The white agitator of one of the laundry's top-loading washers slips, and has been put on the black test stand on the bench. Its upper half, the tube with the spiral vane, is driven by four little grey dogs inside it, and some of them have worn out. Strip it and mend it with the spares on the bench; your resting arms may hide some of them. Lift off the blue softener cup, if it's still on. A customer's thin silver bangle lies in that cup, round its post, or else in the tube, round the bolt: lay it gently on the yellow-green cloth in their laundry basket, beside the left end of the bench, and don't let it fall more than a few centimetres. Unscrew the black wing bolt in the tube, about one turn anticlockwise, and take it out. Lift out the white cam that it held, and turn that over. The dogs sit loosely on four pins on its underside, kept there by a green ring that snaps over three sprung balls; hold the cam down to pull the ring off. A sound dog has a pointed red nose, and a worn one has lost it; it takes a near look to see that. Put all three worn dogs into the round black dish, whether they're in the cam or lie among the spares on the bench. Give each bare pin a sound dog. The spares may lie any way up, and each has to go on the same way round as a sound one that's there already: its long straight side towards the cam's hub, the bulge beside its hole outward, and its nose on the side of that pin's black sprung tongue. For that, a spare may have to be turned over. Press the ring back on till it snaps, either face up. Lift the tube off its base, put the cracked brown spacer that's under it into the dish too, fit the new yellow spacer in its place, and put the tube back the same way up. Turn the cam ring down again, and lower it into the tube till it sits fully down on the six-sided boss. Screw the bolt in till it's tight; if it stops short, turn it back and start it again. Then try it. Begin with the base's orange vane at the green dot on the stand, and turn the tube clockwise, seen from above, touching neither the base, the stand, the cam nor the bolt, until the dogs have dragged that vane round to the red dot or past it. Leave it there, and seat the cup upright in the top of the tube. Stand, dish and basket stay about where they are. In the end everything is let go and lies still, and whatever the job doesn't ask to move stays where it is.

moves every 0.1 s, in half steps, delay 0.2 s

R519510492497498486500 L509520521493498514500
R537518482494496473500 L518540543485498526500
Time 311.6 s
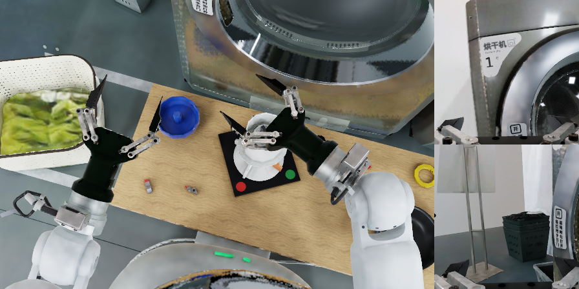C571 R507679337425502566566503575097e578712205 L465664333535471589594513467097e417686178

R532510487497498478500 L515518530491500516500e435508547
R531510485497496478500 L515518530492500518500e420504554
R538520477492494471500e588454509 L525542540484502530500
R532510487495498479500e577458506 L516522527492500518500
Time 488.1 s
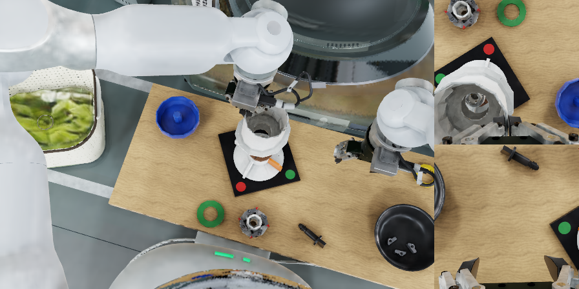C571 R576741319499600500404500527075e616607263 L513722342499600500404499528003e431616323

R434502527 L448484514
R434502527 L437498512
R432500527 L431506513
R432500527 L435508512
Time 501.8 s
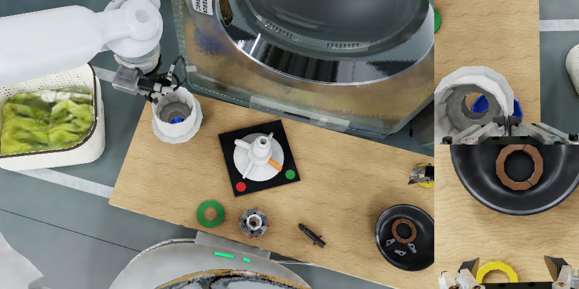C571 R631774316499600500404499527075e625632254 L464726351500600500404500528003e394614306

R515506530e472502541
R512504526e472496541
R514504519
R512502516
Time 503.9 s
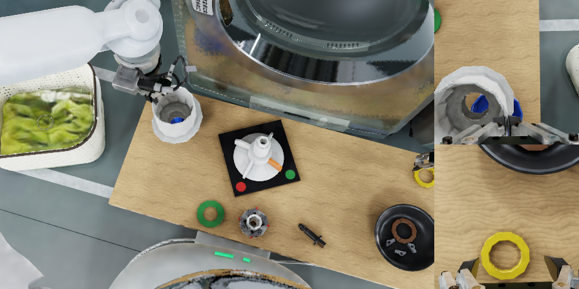C571 R637780326499600499403499524075e614638269 L464726351500600500404500528003e394614306

R503512503e480504521
R508514498
R505514503
R502514502
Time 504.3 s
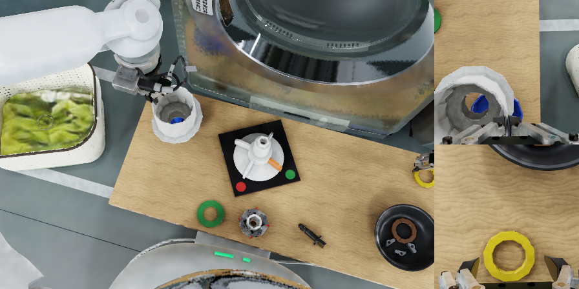C571 R638783326499600500403499523075e611640271 L464726351500600500404500528003e394614306

R501512504
R501506504e488502511
R499502504e490498510
R504498501
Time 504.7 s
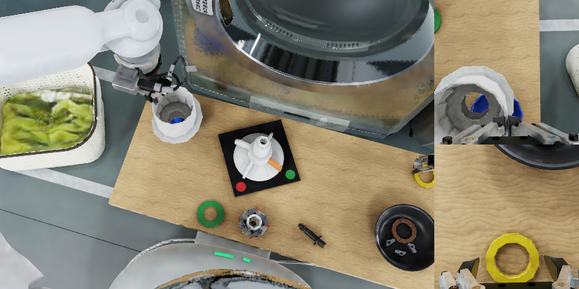C571 R639786326499600499403499524075e610643272 L464726351500600500404500528003e394614306

R505496505
R503498505
R503498503
hold
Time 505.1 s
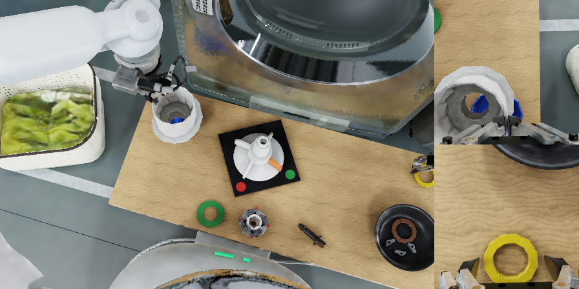C571 R639786326499600499403499523075e609643273 L464726351500600500404500528003e394614306

hold
R500500500500498500492
R500500500500498500492
R500500500500500500484
R500500500500500500484
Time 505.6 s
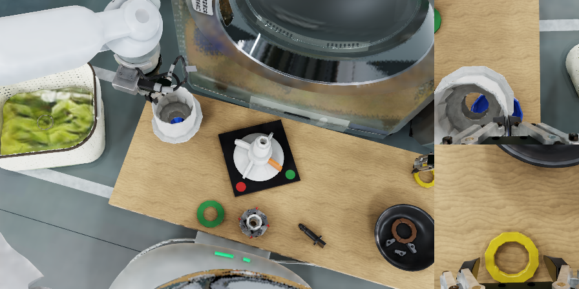C571 R639786326500600500403500523072e609643273 L464726351500600500404500528003e394614306

R500500500500500500485
R500500500500500500489
R500500500500500500492
R500500500500500500492
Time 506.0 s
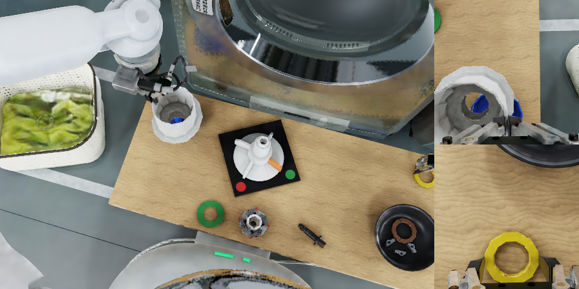C571 R639786326500600500403500523062e609643273 L464726351500600500404500528003e394614306

hold
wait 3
R500474500
R500450500
R494448499
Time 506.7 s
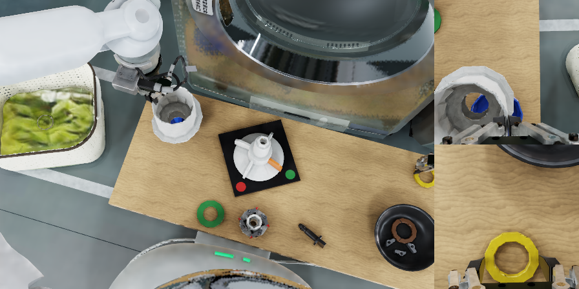C571 R639785326499600500403500523062e609642273 L464726351500600500404500528003e394614306

R486464491
R454462494
R432450499e488426511
R419460503e477434517
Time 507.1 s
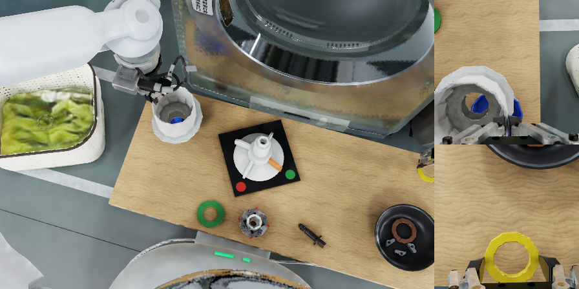C571 R636775328500600500403500523062e611631273 L464726351500600500404500528003e394614306

R425478496
R425484496
R449488499
R447488503500500500490
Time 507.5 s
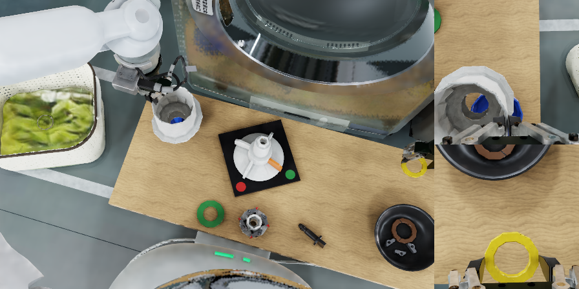C571 R622768328500600500403500523062e608620275 L464726351500600500404500528003e394614306

R439484503
R422478507e469468519
R446486506e473476516
R451488501
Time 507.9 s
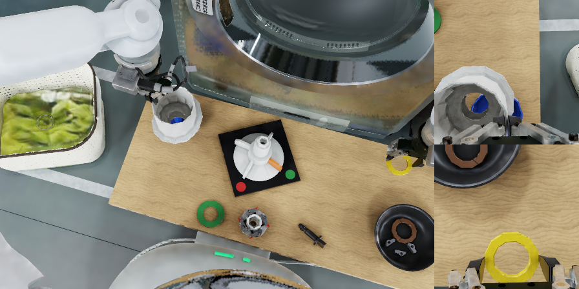C571 R611764330500600500403500524062e605615276 L464726351500600500404500528003e394614306

R445486500
R426480506500500502490
R447486503
R449486503
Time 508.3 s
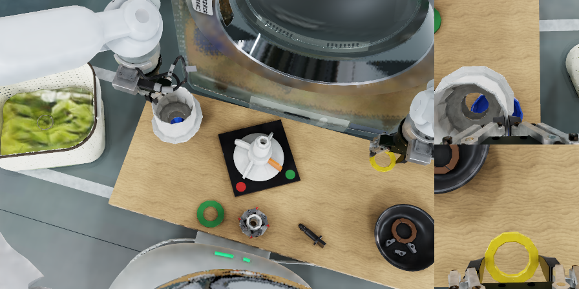C571 R600761331500600500403500524062e600611279 L464726351500600500404500528003e394614306

R439482503
R422478509
R446486504
R449488503
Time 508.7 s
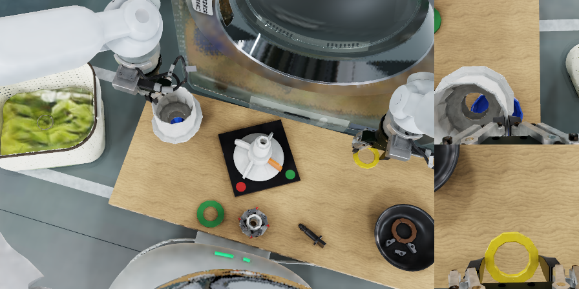C571 R589758332500600500403500525062e597607280 L464726351500600500404500528003e394614306

R440484505500502498490e495496503
R424478508e495498503
R442484507
R447486503
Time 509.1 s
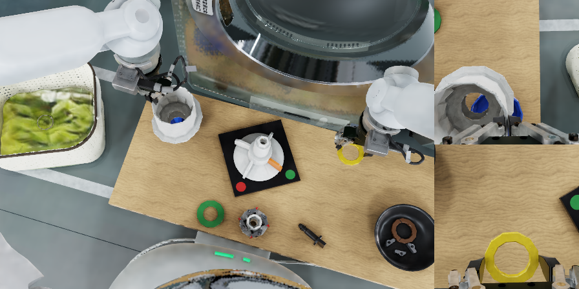C571 R578754333501600500403501525062e593605282 L464726351500600500404500528003e394614306

R440482505
R422480507e493504506
R448488505e508514500
R444490504
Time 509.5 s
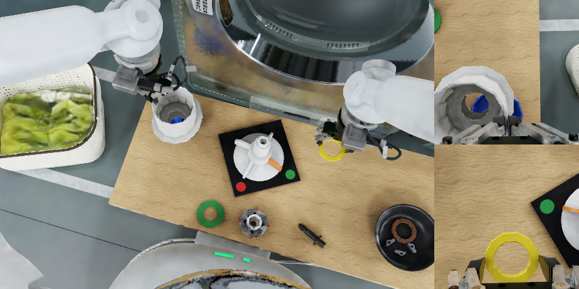C571 R567751334501600500403501526062e591604283 L464726351500600500404500528003e394614306

R439490503
R421488505498500502490e488518513
R447492503e505524505
R446496506
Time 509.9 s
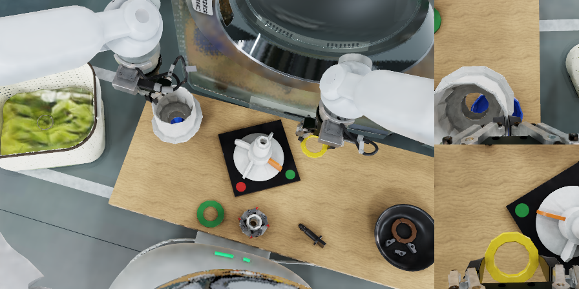C571 R555748335501600500403501526062e589606284 L464726351500600500404500528003e394614306

R441498509
R426498508e485532516
R448498505e502536508
R454498506
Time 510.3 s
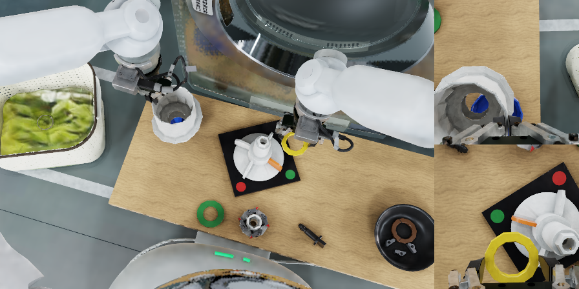C571 R544747336500600499403501526062e587609287 L464726351500600500404500528003e394614306

R463498510
R462500504e499530506
R468500503500502500490e507536503
R472500504
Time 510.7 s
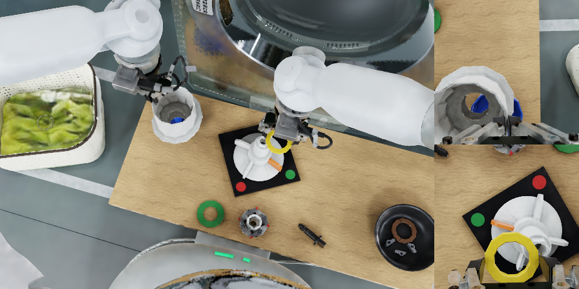C571 R535747337500600500403500525062e585614288 L464726351500600500404500528003e394614306

R481498506
R484500501
R484500500e510530500
R484500501e514536499
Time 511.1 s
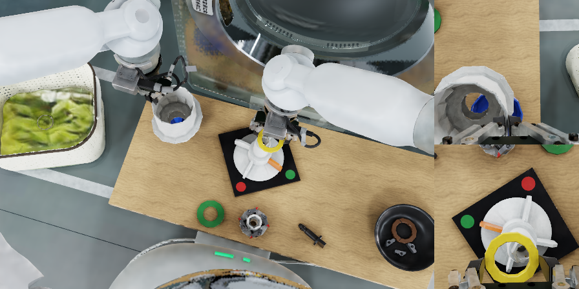C571 R531747338500600500404500527062e585618289 L464726351500600500404500528003e394614306

R480500504
R491498506
hold
Re508512498
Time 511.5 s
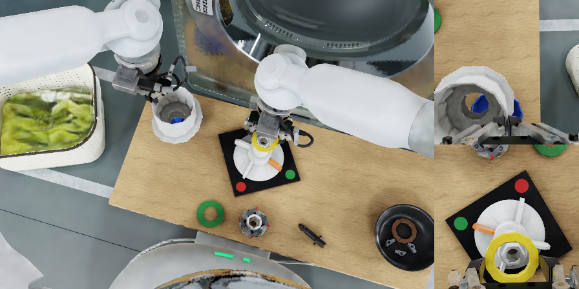C571 R528747338500600500404500526062e586622289 L464726351500600500404500528003e394614306

Re508512498
hold
hold
hold
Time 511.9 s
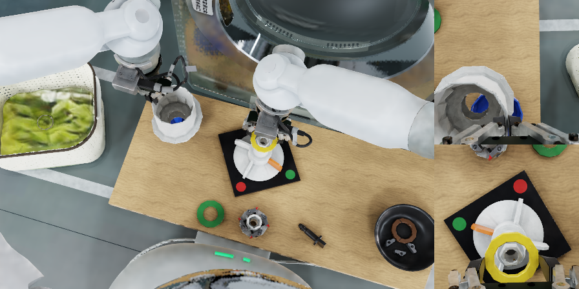C571 R527747338500600499404500526062e586624289 L464726351500600500404500528003e394614306

R500512500
R500522500
R500526498
R498526498e508538498
R498524498e509542496
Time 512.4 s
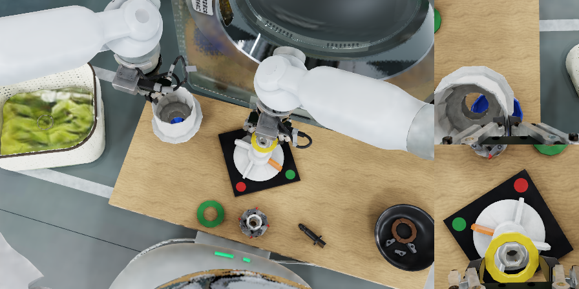C571 R527749338500600500404500527062e587626289 L464726351500600500404500528003e394614306

R496520499
R499520504
R500526500
R498536498e503544495
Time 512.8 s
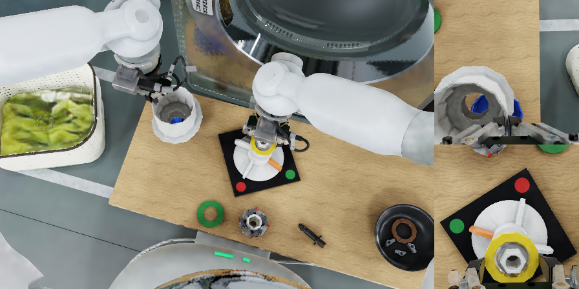C571 R527754338500600500404500527062e587632289 L464726351500600500404500528003e394614306

R500540498e503550495
R497534497
R500518498
R500516498
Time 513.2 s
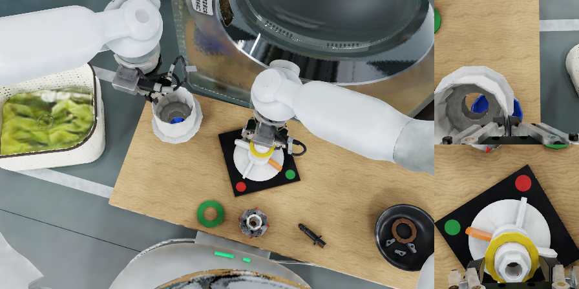C571 R527761338500600500404500527062e587639289 L464726351500600500404500528003e394614306

R500518498e503528495
R499520496e505532493
R500516498
R500516498
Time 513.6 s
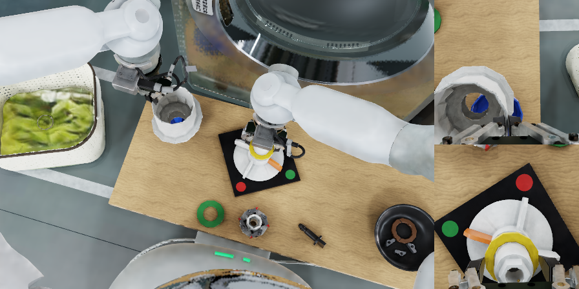C571 R527764338500600500404500527062e587642288 L464726351500600500404500528003e394614306

R500516498
R500516498
R500510498e503520493
R499504496e505518493
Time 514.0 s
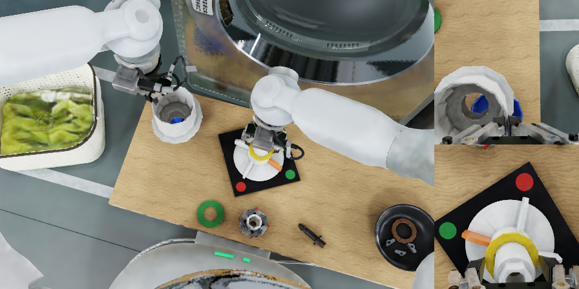C571 R527767338500600500404500527062e587645288 L464726351500600500404500528003e394614306

hold
hold
hold
hold
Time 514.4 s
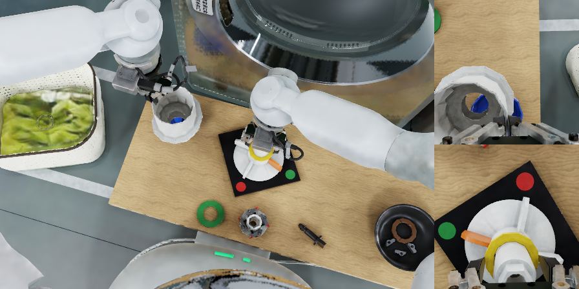C571 R527768338500600500404500527062e587647287 L464726351500600500404500528003e394614306

hold
hold
R500502498500500500514
R500502498500500500512
R500500500500500500510
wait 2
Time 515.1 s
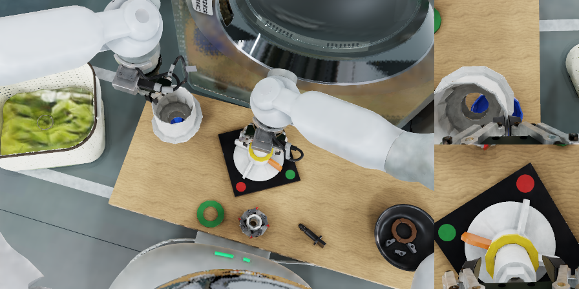C571 R527768338500600500404500527071e587648287 L464726351500600500404500528003e394614306

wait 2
R500470502
R500440502
R497422505
R496450501
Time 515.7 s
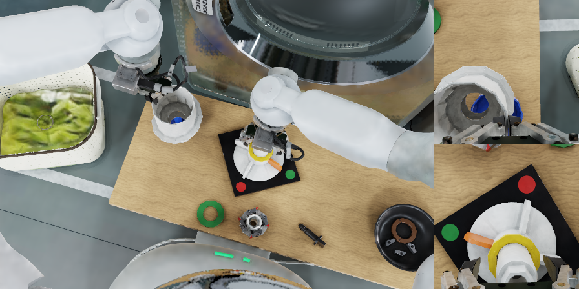C571 R528764337500600499404500527073e588646287 L464726351500600500404500528003e395614306

R503452495503500503500e531492483 Le509482502
R512440487501500506500e548488475 Le511478502
R510440492502500508500
R529458481505500513500
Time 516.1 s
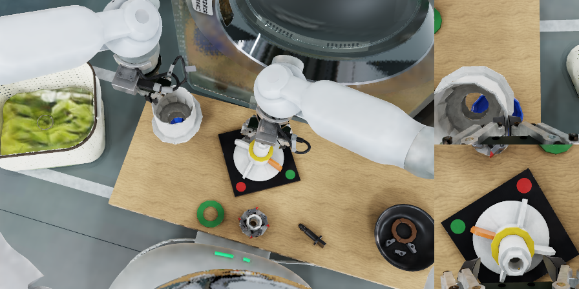C571 R528753337499600500404499527073e594641285 L464726351500600500404500528003e395613307

R545472463507500521500
R548482467504502518500
R548488467504502520500 L527496494e527474512
R549494461507500523500 L557488490500498498497e546470523
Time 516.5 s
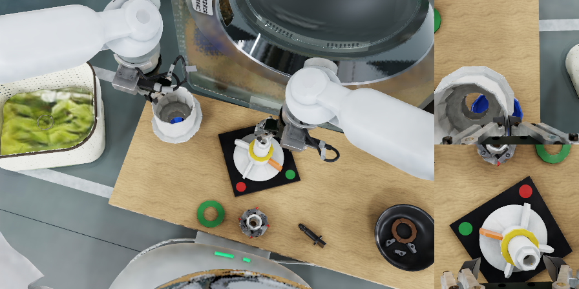C571 R536745332488599503404487527073e609638273 L463726351499600500404500528003e397611308

R565498453505504523500 L569482489
R559500450506502525500 L565486490
R555500453506502527500 L570484491
R552500456506504525500 L566484492
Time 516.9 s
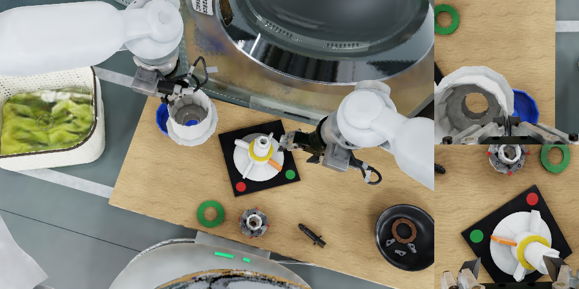C571 R544743325473596508407472525073e622638258 L474724349500600499404501527003e404607311

R539500463505504523500 L564490492
R525500464506502525500 L568494491
R519500467506502525500 L567496489500498500497
R514502468506502525500 L565500490
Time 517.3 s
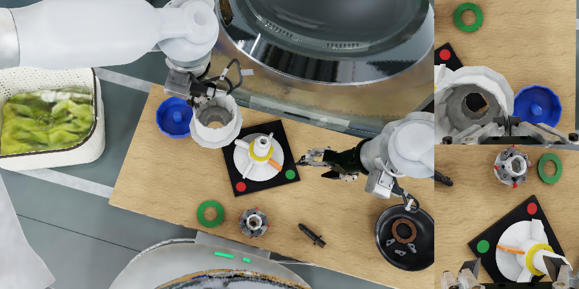C571 R552743317456589512414454523073e631639239 L488722346501600499404501527003e414605315

R506504470508502525500 L568504491e554516521
R506506472505502523500 L565506490e551520519
R506504472505502523500 L567506489
R507502476508502525500e506496472 L570506491
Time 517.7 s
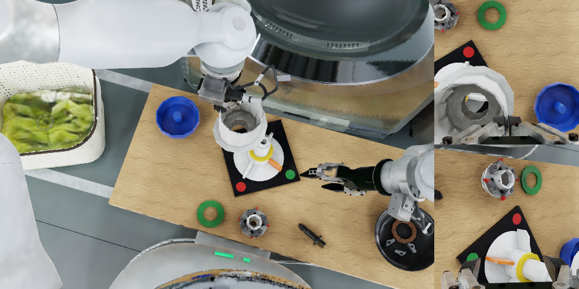C571 R552744311440578517425437520073e635641227 L502722344500600499403501526003e425606319

R507504474506502525500e504494479 L568506491
R509510465506502527500 L536504496
R506510460507502533500 L509502502
R509514457508502535500 L497500505
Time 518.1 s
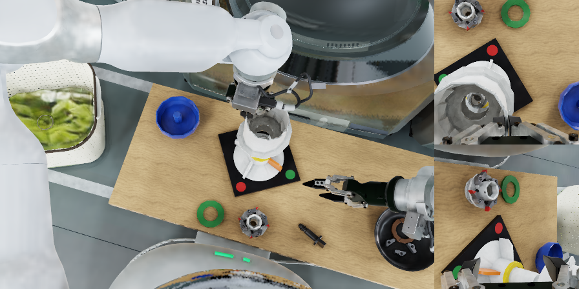C571 R552743306426564521438423516073e635641222 L515723341501600499404501527003e436608322

R510512461510502535500 L497500503
R507512459508502535500 L498500502e497510503
R503512458508502537500 L498502502e498510502
R502514463509500533500
